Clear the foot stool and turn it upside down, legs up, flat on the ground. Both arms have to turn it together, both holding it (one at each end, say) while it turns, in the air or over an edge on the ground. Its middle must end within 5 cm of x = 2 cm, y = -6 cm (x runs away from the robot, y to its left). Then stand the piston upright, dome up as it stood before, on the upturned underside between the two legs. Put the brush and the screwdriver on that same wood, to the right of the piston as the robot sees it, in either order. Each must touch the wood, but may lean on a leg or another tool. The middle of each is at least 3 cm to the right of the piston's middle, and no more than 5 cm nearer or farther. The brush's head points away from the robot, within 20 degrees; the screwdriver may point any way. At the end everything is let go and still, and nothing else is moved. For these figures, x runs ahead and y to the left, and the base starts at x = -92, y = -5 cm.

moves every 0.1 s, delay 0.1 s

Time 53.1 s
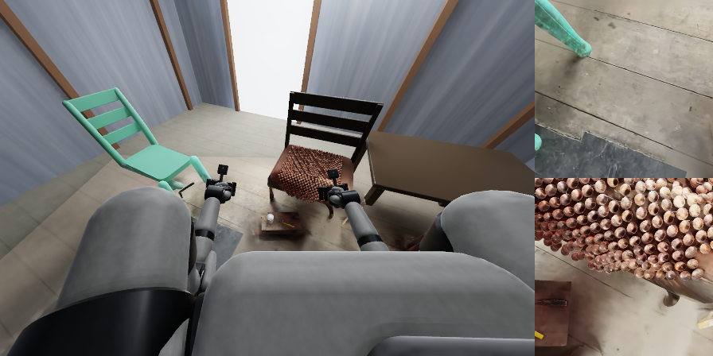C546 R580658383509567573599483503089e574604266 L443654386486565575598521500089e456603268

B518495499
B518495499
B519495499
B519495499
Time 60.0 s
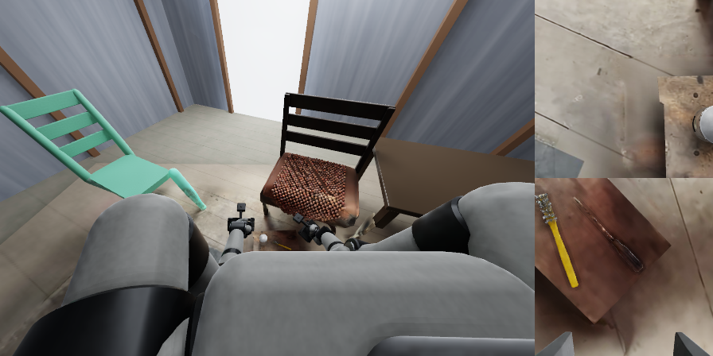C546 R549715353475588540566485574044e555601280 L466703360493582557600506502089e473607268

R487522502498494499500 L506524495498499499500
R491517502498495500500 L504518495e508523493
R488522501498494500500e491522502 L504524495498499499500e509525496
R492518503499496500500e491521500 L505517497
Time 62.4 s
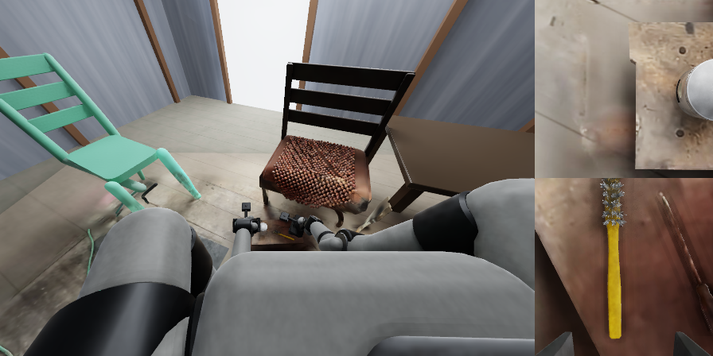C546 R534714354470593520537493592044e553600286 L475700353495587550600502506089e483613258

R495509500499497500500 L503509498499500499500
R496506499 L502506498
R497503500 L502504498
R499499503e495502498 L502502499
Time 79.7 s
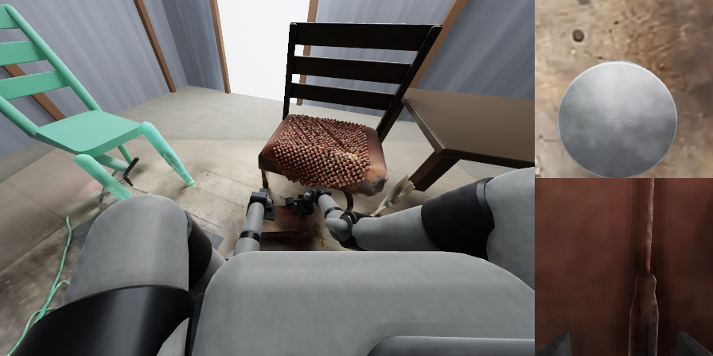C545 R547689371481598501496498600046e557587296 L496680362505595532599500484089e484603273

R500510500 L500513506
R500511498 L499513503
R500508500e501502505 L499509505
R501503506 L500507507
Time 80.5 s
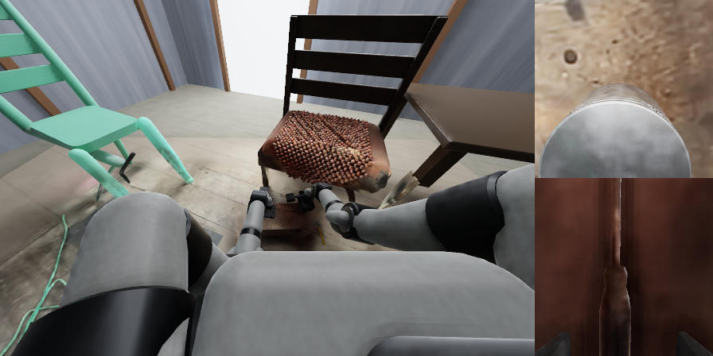C546 R544689372482598501496498600046e553586297 L492683363505594534599500484089e480605273

R500503500 L500501502
R501501502 L500500502
L500499503
hold
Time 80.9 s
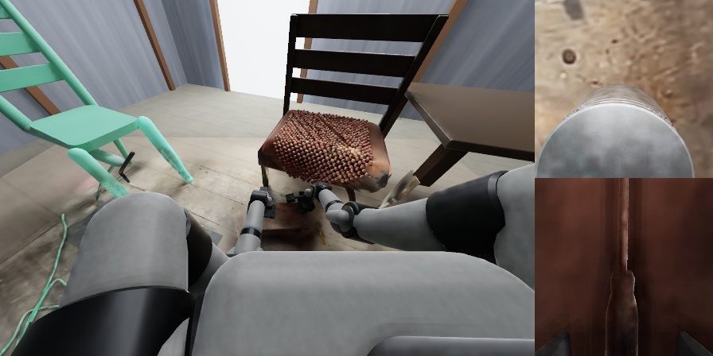C546 R544688371482598500497499600046e553586297 L492683363505594534599500484089e480605273

hold
hold
hold
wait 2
R499502500499500500480 L500502500500501500479
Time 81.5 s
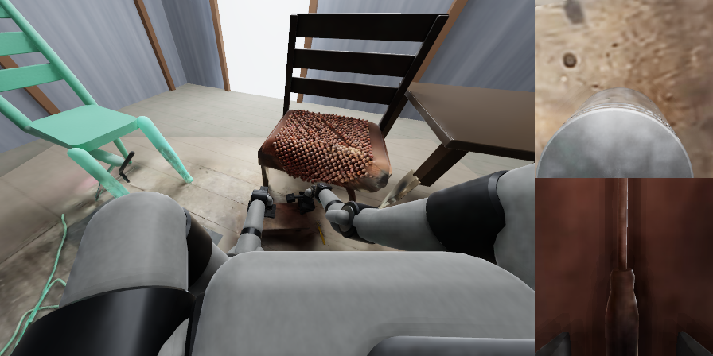C546 R544689371482598500497499600046e553586297 L492683364505594534599500484089e480604274

R499503500499500500480 L500503500500501500479
R499502500500500500463 L499503500500500500460
R500501500500500500476 L500502499500500500460
R500501500500500500489 L501501499500501500460
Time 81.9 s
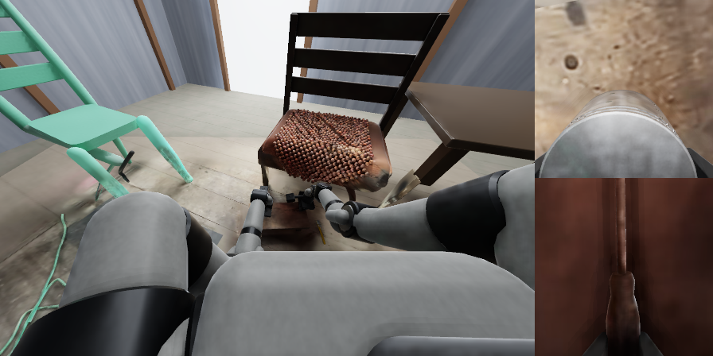C545 R549686376482598500498499600011e557583302 L497679369505594534599501484054e484602279

R500501500500499500491 L500502499500501500460
R500501499499499500492 L500502499500500500460
R500501499499500500492 L501501500500500499460
R501501500500500500492
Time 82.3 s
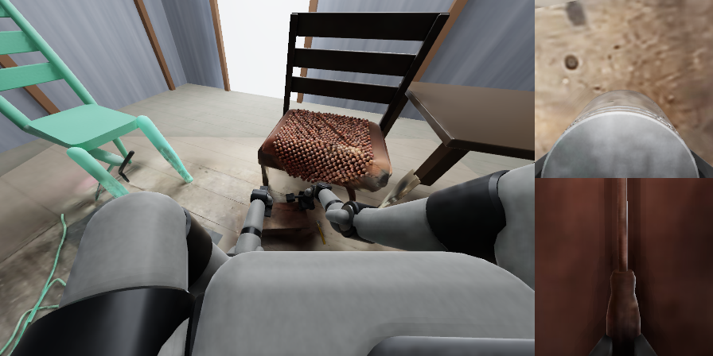C545 R549686376482598500498499600009e557583302 L497679369505594534599501484053e484602279

R500501500500500500489
R500501500500500500488
R500501500500500500488
hold
R500499500 L500500499
R500498500 L499498499
R500495500 L499495500
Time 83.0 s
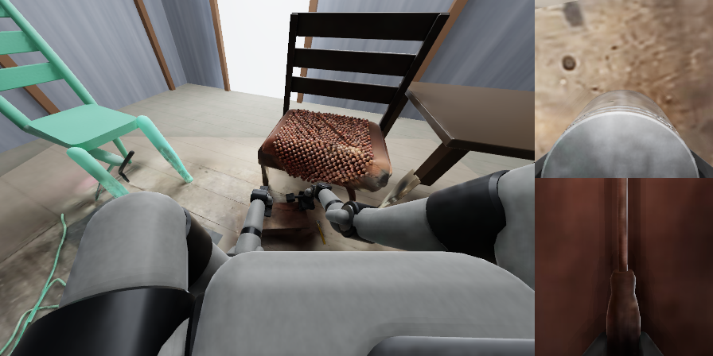C545 R549685376482598500498499600013e557583302 L497679369506594534599500483053e484602279

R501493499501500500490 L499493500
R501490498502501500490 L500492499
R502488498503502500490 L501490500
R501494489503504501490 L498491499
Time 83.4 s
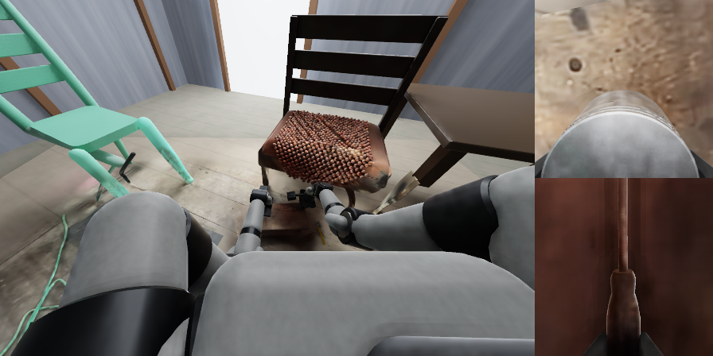C546 R546685374483598504500496600006e551590293 L491681364505594534599500484053e480604274

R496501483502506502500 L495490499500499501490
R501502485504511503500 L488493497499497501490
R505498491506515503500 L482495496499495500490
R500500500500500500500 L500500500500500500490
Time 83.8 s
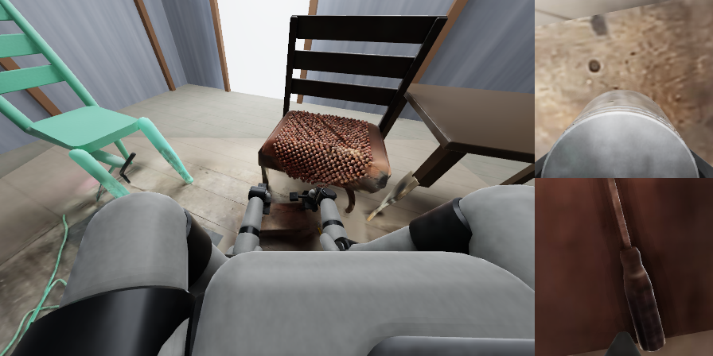C546 R548684370482598512511490599000e547601281 L489678365504594535599501486053e479605273

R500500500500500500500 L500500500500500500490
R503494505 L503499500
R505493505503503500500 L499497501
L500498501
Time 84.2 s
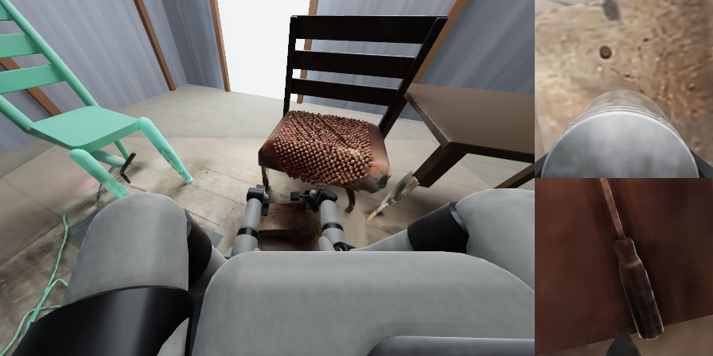C546 R548683371482597514514488598000e545602279 L488679363504594534599501487053e479605272

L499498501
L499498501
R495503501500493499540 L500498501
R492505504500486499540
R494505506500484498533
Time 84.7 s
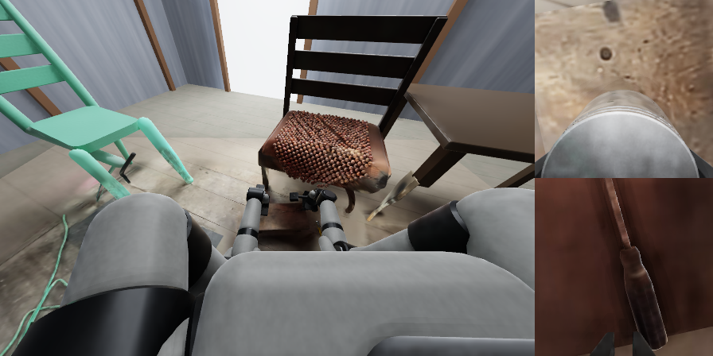C546 R546686369481598512509490599018e546601280 L488679363504594534599500487053e479605272

R497498514502486498512
R498495512502491499500
R501498508501495499500
R501502505501497499500
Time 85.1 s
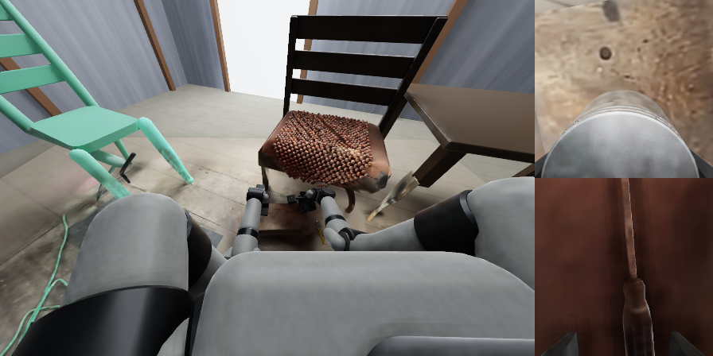C546 R544687372481598509493490599040e551597287 L488679363504594534599500487053e479605272

R500505503500497499500
R501503505
R503501506
R505498506
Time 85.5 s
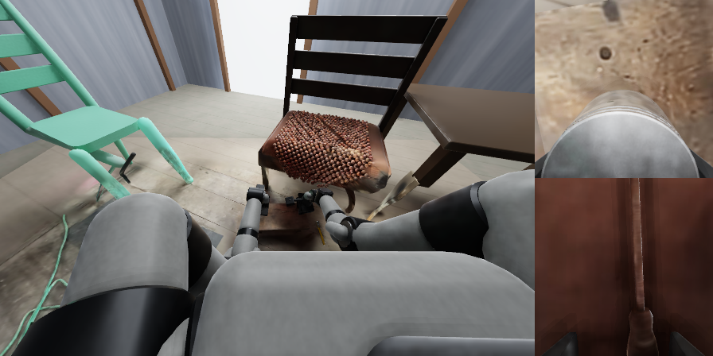C546 R542690371480598507489491599040e552593291 L488679363504594534599500487053e479605272

R506497505
R505498503
R504497503
R504497503
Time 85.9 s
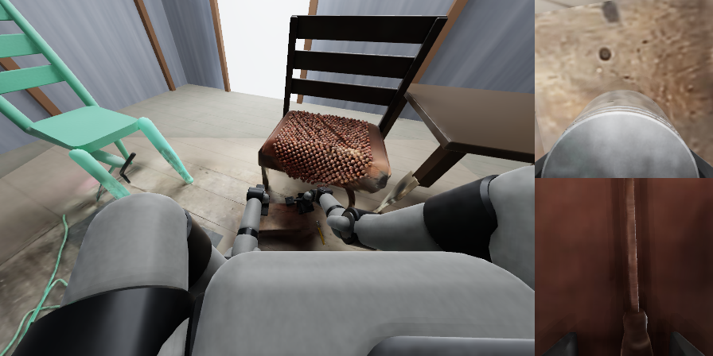C546 R542691372480598508489490599040e553589295 L488679363504594534599500487053e479605272

R504497503
R503498501
hold
hold
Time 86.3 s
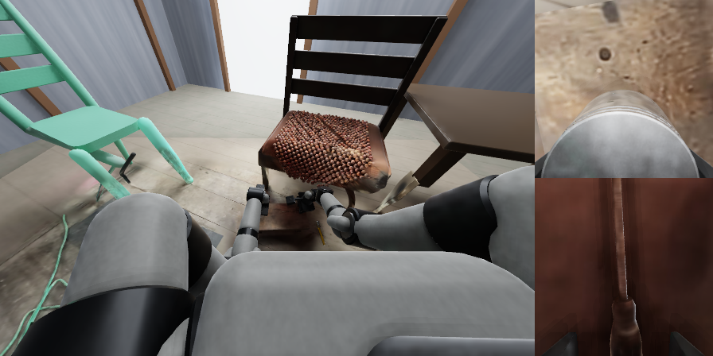C546 R543689374481598509489488599040e554589295 L488679363504594534599500487053e479605272

R499502496
R499502497
R499501498
hold
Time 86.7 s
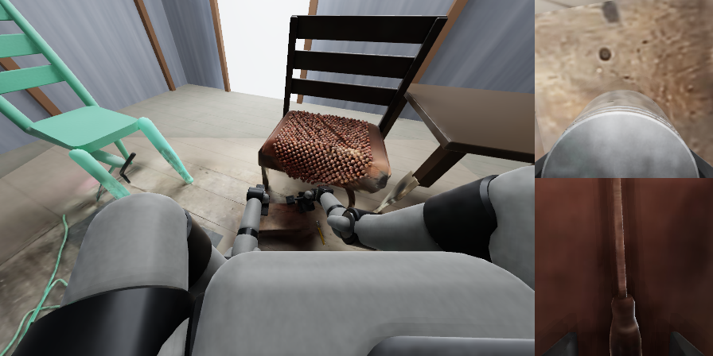C546 R543690372481598508489490599040e554589295 L488679363504594534599500487053e479605272

R501497503
R501497503
R500498502
R499502497
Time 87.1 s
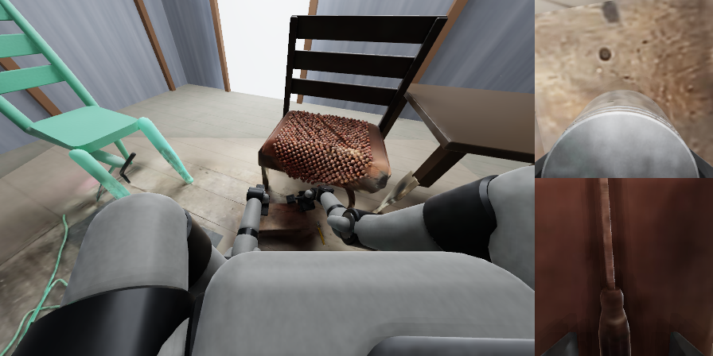C546 R543689374481598510489488599040e554589295 L488679363504594534599500487053e479605272

hold
R501497504
R501498503
Re501501498
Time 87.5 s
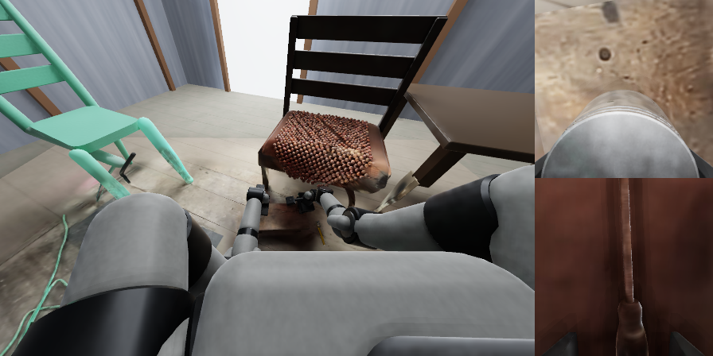C546 R543690372481598508489489599040e554589295 L488679363504594534599500487053e479605272

Re501502497
hold
R498500498
R498500499
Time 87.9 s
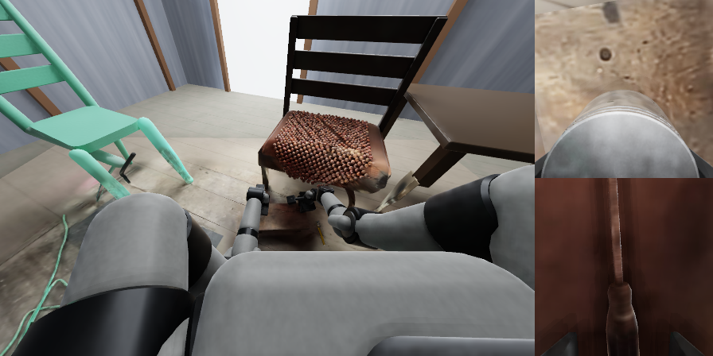C546 R544689374482598509489489599040e554589295 L488679363504594534599500487053e479605272

R498502498e500498501
R499502498
R501498502
R501498503
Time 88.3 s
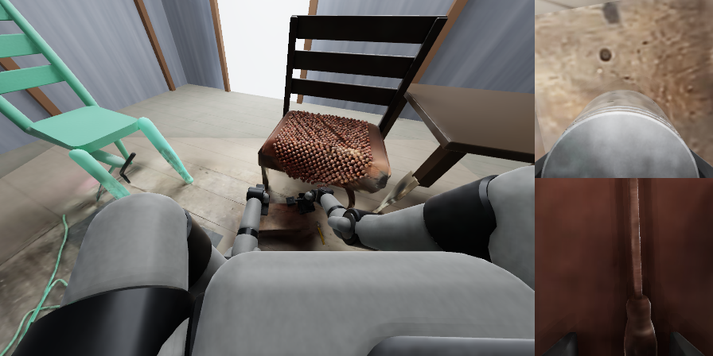C546 R544690372481598508489490599040e554589295 L488679363504594534599500487053e479605272

Re500496503
R499503496
R500501500e500502499
R501502500
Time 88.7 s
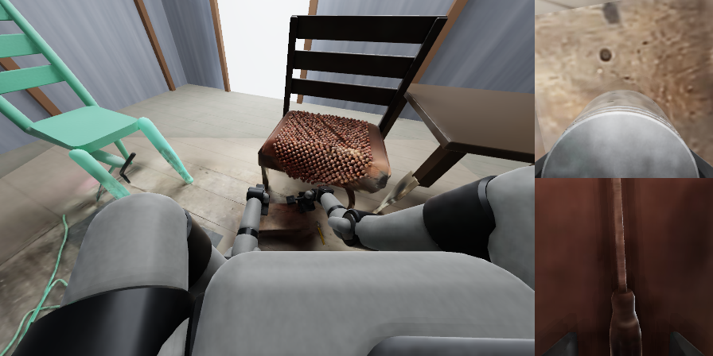C546 R544689373481598509489489599040e554590294 L488679363504594534599500487053e479605272

R500503499
R500500500 B500500500
R500500500
R498503496 L499502499
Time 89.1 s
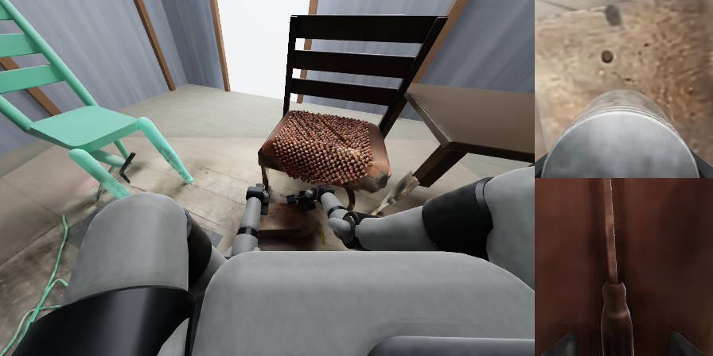C546 R544689374482598510489488599040e554590293 L487678364504594534599500487053e479605272

R499502498
R499499502
R499499502
R499499502
R499498503
R499499502
R500500501500500500460
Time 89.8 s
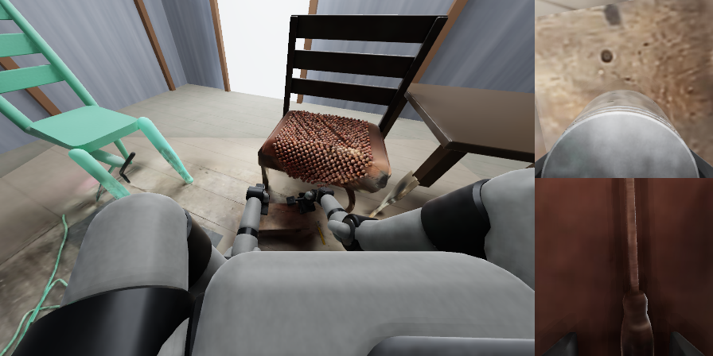C546 R544690372481598508489490599040e554592292 L488678364504594534599500488053e479605272

R500500501500500500460
R500500501500500500474
R500501499500500500487
R500501499500500500487
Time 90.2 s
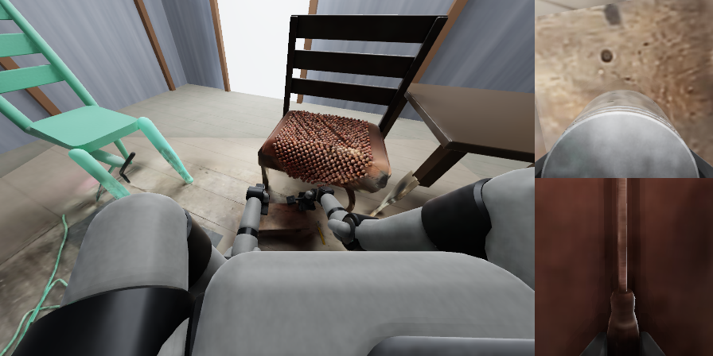C546 R544689373482598508489489599014e554591293 L488678364504594534599500488053e479605272

R500501500500500500487
R499503497
R500502498
hold
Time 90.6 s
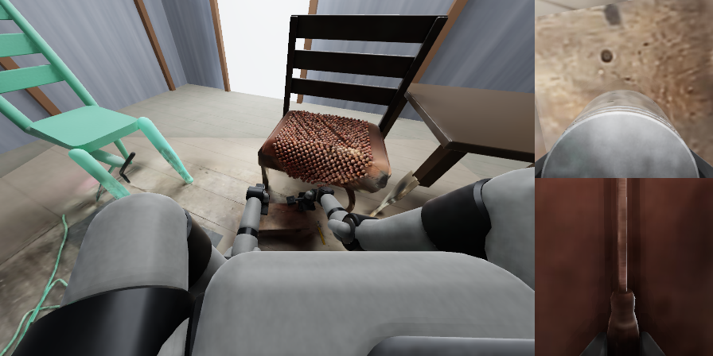C546 R544690372481598508489490599014e554591293 L488678364504594534599500488053e479605272

hold
R499502498
R499502499
hold
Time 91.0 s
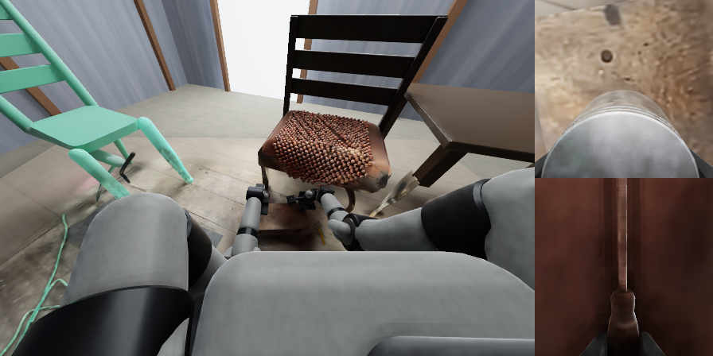C546 R544689373482598509489489599014e554591293 L488678364504594534599500488053e479605272

hold
hold
hold
R500496501502500500490 L488501498500497500490
R500492501 L475500496500494500490
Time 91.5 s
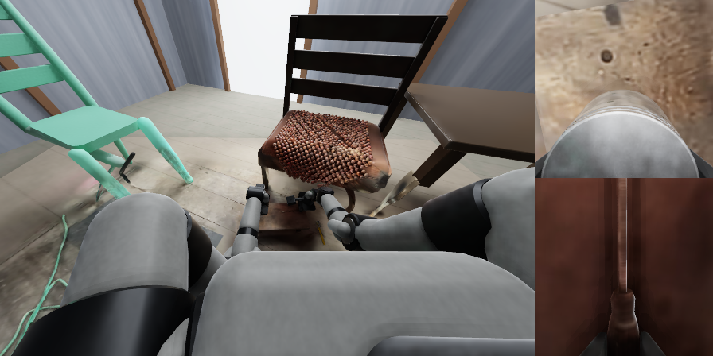C546 R544690372481598508489490599014e554591293 L488678364504594534599500488053e479605272

R502489497504503501490 L466500495500492501490
R504491491505505502490 L465503492499492501490
R508496486504510503490 L469504491499492500490
R511500485502514503490 L468502494500492500490
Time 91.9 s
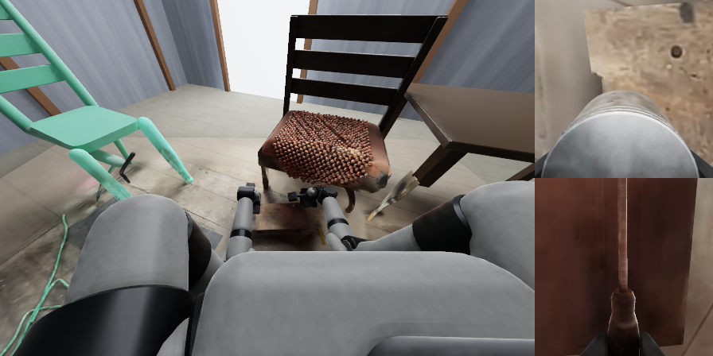C546 R546682374481597518495481598014e551601281 L475676363500594535600500498053e477606270

R512502485502518504490 L470502495500493500490
R510502487503519505490 L472503494500494500490
R511503487501519505490 L475506495500496500490
R512503488500519505490 L475509495500497500490
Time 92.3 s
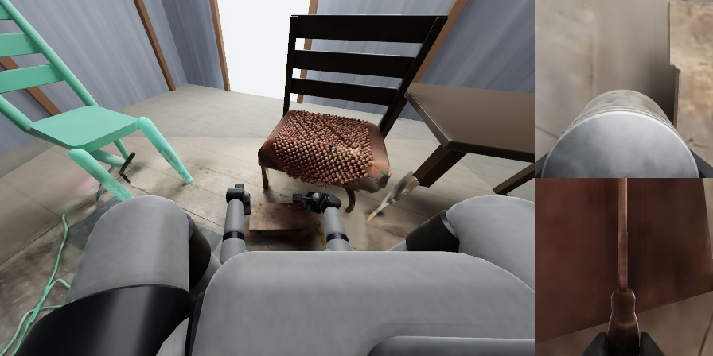C546 R551683369483595525518478596014e547606271 L464676361497594535600500508053e475607269

R512501490499520505490 L476512496
R512500491498520505490 L477513497
R512501490497519505490e491501496 L478514496499499500490
R513501490497519505490e492501497 L477511500
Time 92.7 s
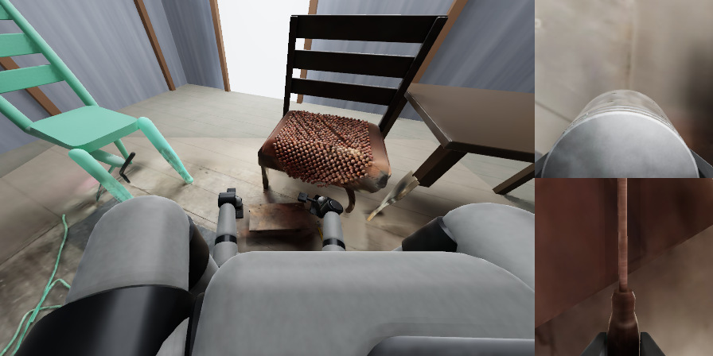C546 R557683365484595528545482587014e541607268 L455681358496594534599500511053e471607268

R512501489495519505490 L478510502
R511501489494519505490 L478510501501499500490
R511500491496518504490 L477511499
R513499491498519503490 L477511500
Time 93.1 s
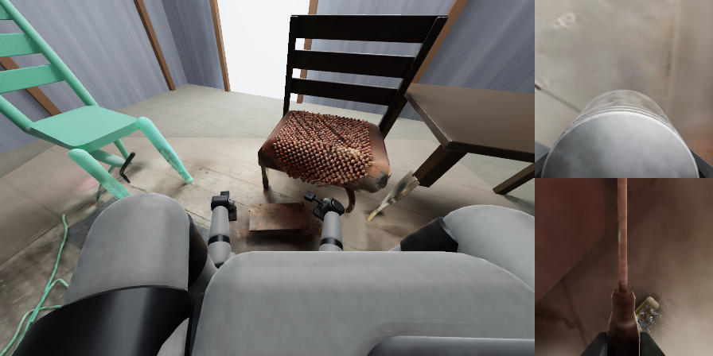C546 R562683361485596526568491573014e538607268 L447686357496594534599500512053e467607269

R515500490499519503490 L477511501
R515503489500520503490 L477511501501499501490
R517510487501520502490 L479510500
R518515486501520502490e501501499 L483511501
